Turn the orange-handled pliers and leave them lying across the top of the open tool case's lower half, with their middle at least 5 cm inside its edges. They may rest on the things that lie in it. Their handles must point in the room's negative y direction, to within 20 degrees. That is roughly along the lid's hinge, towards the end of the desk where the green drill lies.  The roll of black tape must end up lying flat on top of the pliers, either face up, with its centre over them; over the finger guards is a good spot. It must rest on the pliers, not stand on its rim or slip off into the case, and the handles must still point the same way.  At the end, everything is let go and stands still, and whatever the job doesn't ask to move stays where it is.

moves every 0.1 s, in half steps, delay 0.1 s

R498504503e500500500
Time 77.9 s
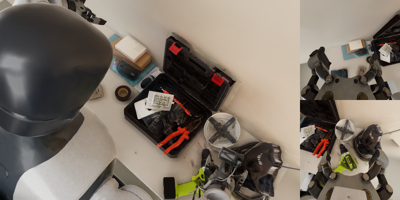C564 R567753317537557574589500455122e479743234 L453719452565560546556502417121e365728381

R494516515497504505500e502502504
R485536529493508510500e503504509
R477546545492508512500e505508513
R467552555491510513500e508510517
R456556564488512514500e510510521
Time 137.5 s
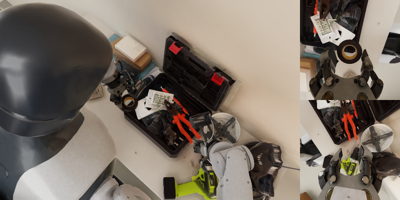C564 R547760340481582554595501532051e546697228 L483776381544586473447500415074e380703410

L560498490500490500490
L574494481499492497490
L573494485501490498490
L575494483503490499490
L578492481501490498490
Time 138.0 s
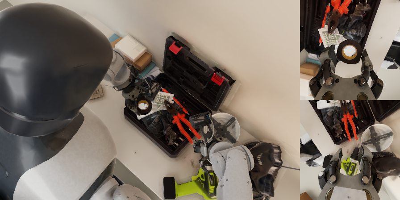C564 R547760340481582554595501532051e546697228 L499776378546586478456501410074e393708409

L548494490
L547494491501494498490
L562496491502490501490
L574492481501490498490
L575494483501490498490
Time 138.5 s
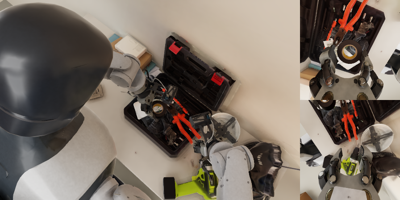C564 R547760340481582554595501532051e546697228 L512776374547586482463501407074e406712407

L575496483501490498490
L571494485503490499490
L543494491
L536502493501496498490
L534512497500494500490
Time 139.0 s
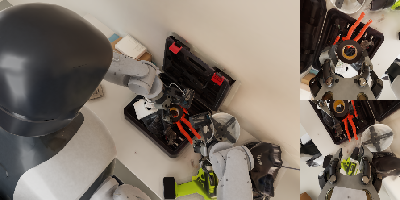C564 R547760340481582554595501532051e546697228 L527776371548587487470502404074e421714401

L535512492500494500490
L528508495
L517510497
L509512501
L504514501
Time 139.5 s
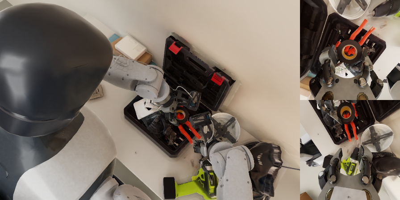C564 R547760340481582554595501532051e546697228 L532779370548587488473502404074e426715398

L503514499
L503512499
L503510499
L506510499
L506508499
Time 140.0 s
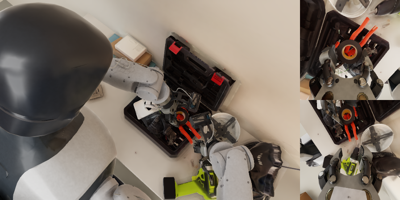C564 R547760340481582554595501532051e546697228 L532783370548587488473502404074e426716397

L503502499
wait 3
L502500501
L500502500
L500502500500500500523
L500502500500498500523
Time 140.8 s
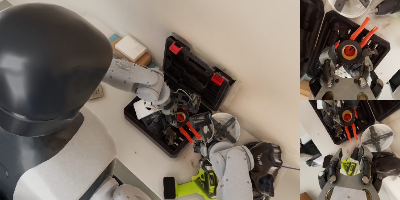C564 R547760340481582554595501532051e546697228 L533784369548587488473502404075e426717397

L502502501500498500520
hold
hold
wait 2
L500482500
L500462500
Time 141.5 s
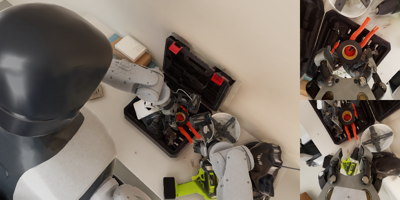C564 R547760340481582554595501532051e546697228 L532783369548587489474502404096e426716397

L493434503
L485420507
L463422518
L441428525
L427438532
